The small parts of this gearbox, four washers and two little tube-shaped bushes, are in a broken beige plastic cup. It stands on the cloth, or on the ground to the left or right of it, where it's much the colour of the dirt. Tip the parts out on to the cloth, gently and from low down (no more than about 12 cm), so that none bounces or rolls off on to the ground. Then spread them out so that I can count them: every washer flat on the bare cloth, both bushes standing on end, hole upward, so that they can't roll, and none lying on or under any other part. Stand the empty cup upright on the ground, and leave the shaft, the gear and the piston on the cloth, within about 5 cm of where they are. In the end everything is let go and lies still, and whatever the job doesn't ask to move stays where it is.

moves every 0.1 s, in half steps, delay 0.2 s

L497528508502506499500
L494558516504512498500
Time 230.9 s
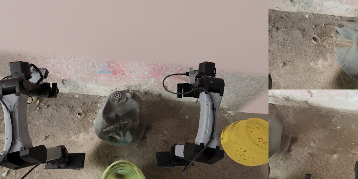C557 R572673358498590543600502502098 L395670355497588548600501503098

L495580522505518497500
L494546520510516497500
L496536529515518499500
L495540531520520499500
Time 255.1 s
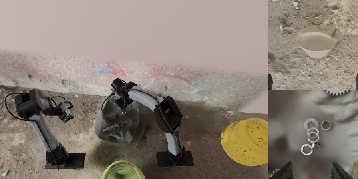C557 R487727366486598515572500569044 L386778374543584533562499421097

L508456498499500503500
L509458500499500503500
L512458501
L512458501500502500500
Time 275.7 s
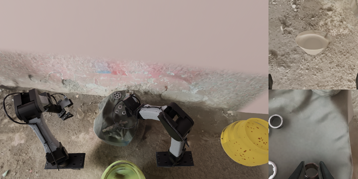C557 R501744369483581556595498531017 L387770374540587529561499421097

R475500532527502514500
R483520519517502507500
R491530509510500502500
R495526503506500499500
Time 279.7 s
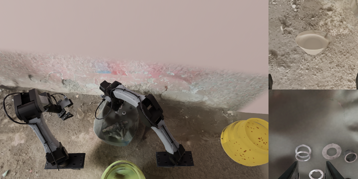C557 R476740365501600502553498585031 L387770374540587529561499421097

R503496492
hold
hold
hold
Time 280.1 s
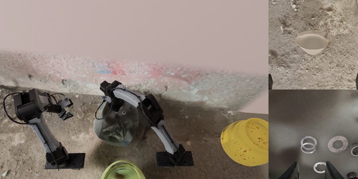C557 R477739363502600498552501586031 L387770374540587529561499421097

hold
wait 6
R496518497500516500500
R495534494500532500500
R496544491500534500500
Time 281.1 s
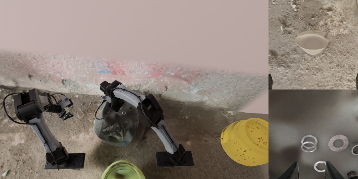C557 R477739363502600498552501585031 L387770374540587529561499421097

R500550491499528498500
R502548495499518498500
R500544500500512500500
R502532499500508500500
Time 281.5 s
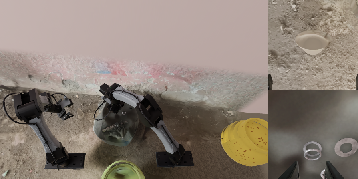C557 R476745362502600498562500578031 L387770374540587529561499421097

R502520499500506500500
R504512498
R505510497
R507510497
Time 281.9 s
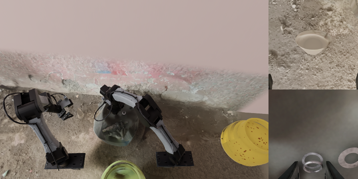C557 R476747362502600498563500577031 L387770374540587529561499421097

R508510494
R508510494499504498495
R508510494499504498495
R509510496499504498495
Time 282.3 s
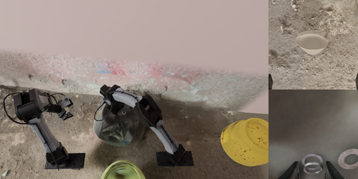C557 R476747362501600499564500577030 L387770374540587529561499421097

R509510496498502496495
R509510496498502496495
R508510494496502497495
R508510494496500497495
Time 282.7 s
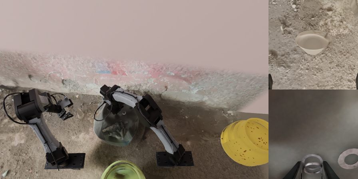C557 R476747362501600499565500576023 L387770374540587529561499421097

R508508494496500497495
R508508494496500497495
R509510496
R508508494
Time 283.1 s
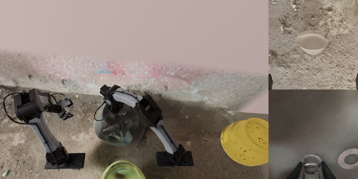C557 R476747362501600499565500576019 L387770374540587529561499421097

R508492494496500497508
R508476494
R507462497
R507446497
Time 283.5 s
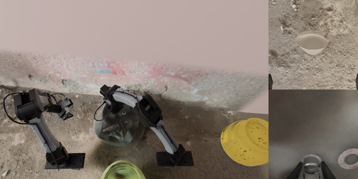C557 R476747362501600499565500576019 L387770374540587529561499421097

R501448502
R497456504
R497464504
R497466504
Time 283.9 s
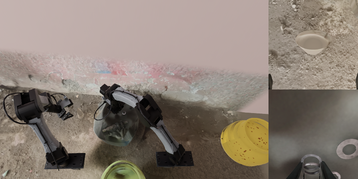C557 R477745361503600497565500576019 L387770374540587529561499421097

R495468507
R493468508504500505500
R493470508504500505500
R496476506
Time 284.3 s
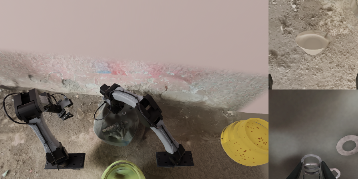C557 R477744361504600496565500576019 L387770374540587529561499421097

R499482503
R499484503
R497486504
R497490504
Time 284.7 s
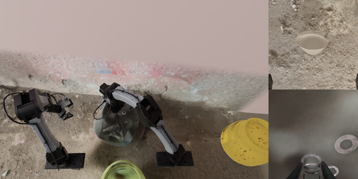C557 R477742361503600497565500576019 L387770374540587529561499421097

R499496503
hold
hold
hold
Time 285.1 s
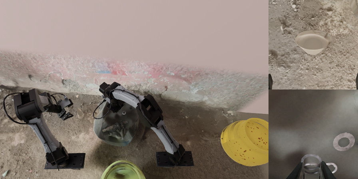C557 R476741362502600498565500576019 L387770374540587529561499421097

R500510500
R500520500
R500528500
R502536499
R502540499
R502542499
R502538499
R504532498
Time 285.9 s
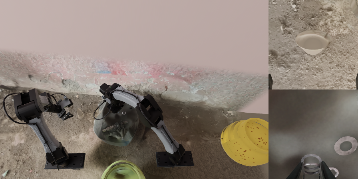C557 R476743362501600498565500576019 L387770374540587529561499421097

R504528498499500498514
R507528497496500497510
R506526495496500497505
R505522496
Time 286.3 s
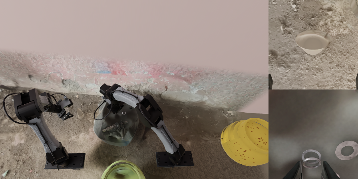C557 R476744362501600499565500576031 L387770374540587529561499421097

R504520494
R503516496
R508512494
R513506489
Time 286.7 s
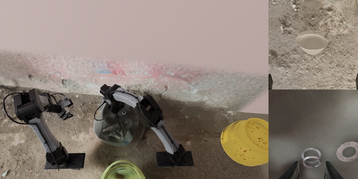C557 R476745362501600499565500576030 L387770374540587529561499421097

R512512488
R504512494
R503510496
R503510496
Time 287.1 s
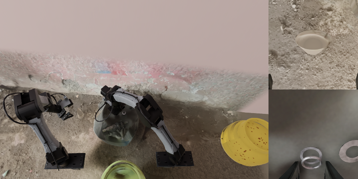C557 R478747361502600498565500576030 L387770374540587529561499421097

R503510496
R503510496
R503510496499500498495
R503510496499500498495
R503508496499500498495
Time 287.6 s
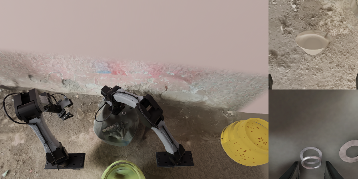C557 R477747361501600498565500576028 L387770374540587529561499421097

R504508498498500496495
R505508497498500496495
R505508497498500496495
R505508496498500496495
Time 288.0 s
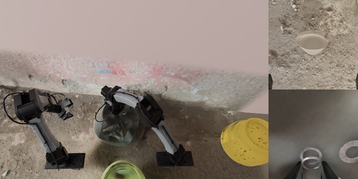C557 R477747361501600499565500576021 L387770374540587529561499421097

R505508497498500496495
R505508497
R504508498
R504508498498500496508
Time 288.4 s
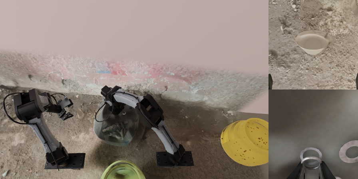C557 R477747361501600499565500576019 L387770374540587529561499421097

R504492498
R502476499
R502460499
R502444499
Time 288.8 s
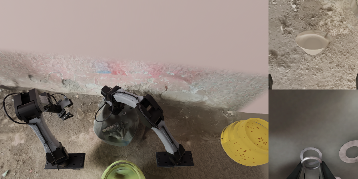C557 R477747361501600498565500576019 L387770374540587529561499421097

R498446501
R495452504
R494462505503500505500
R492464506505500506500
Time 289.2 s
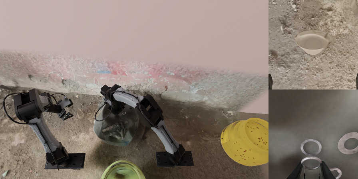C557 R479745360504600496565500576019 L387770374540587529561499421097

R491462509506500508500
R489462510506500508500
R489464510506500508500
R488464508505500506500
R492470506505500506500
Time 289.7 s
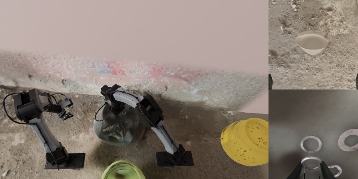C557 R479745360505600496565500576019 L387770374540587529561499421097

R495476504504500505500
R499484503
hold
R502506499
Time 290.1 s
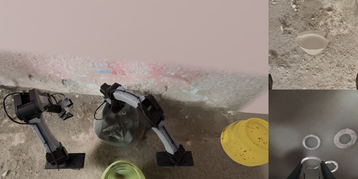C557 R477740361501600498565500576019 L387770374540587529561499421097

R502508499
R502506499
R502506499
R502506499
R502506499
R501506497
R501506497
R501506497
R477506480
R455506462
R449506458
R453518463
R469534473
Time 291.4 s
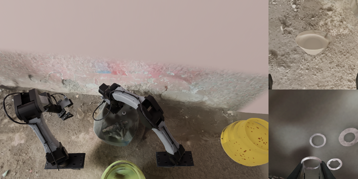C557 R474739358501600499564500576019 L387770374540587529561499421097

R486544485496506495500
R490546494496504497500
R491544495
R492546497
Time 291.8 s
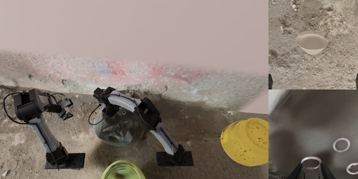C557 R470741354502600498564500576019 L387770374540587529561499421097

R496542495
R497536493
R497530493499502498517
R497526493499502498517
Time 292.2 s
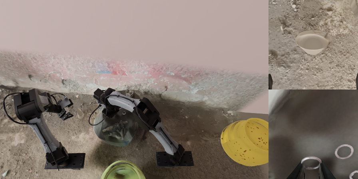C557 R470744354501600498565500576019 L387770374540587529561499421097

R497524493499502498510
R495520494
R497518495
R500516496
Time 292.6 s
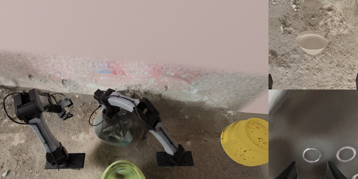C557 R469745354501600499565500576035 L387770374540587529561499421097

R501494497
R500468500
R507446505502500504500
R513430514505500506500
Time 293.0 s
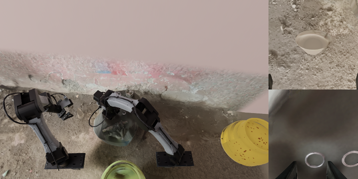C557 R469747353502600498565500576035 L387770374540587529561499421097

R535422527511498513540
R549412538516498519540
R554410547520498524540
R529426546520498524524
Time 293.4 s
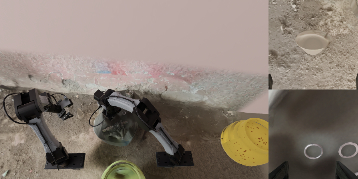C557 R474743353502600498565500576074 L387770374540587529561499421097

R515440541519496522514
R513450536516494519500
R517452532515494517500
R516446534516496519500
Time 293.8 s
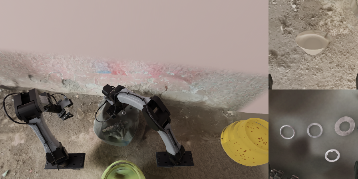C557 R479737358495600504566501575097 L387770374540587529561499421097

R511444532516498519500
R507446528515498517500
R505450524514496515500
R507452523511496515500
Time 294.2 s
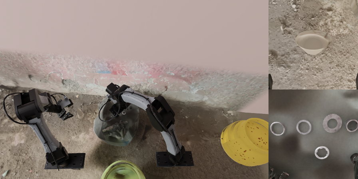C557 R483735361491599508566500575097 L387770374540587529561499421097

R509452524511496515500
R506452522511498515500
R502456517511498513500
R495458513508496512500
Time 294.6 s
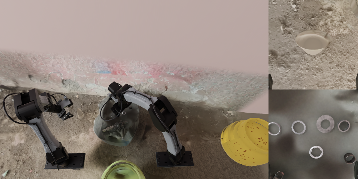C557 R485734362489599510566500575097 L387770374540587529561499421097

R495460513508496512500
R497460512507498510500
R497460512507498510500
R496464511507498510500
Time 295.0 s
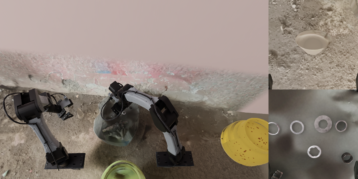C557 R484733363488599510565500576097 L387770374540587529561499421097

R497474508505498506500
R495488504
hold
hold
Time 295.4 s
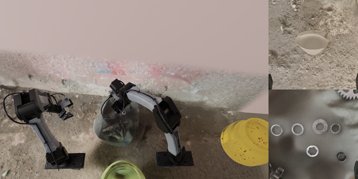C557 R484728364484598513565501576097 L387770374540587529561499421097

hold
hold
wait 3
R500504500
R502506499
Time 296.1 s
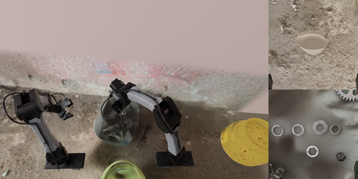C557 R484728364483598513564501576097 L387770374540587529561499421097

R502506499
R502506499
R502506499
R502506499
R502506499
R502506499
R502506499
R502506499
R502504499
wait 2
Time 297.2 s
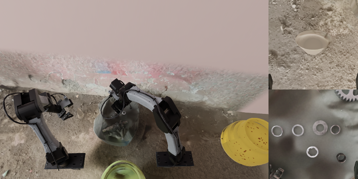C557 R484728364484598513564501576097 L387770374540587529561499421097

done
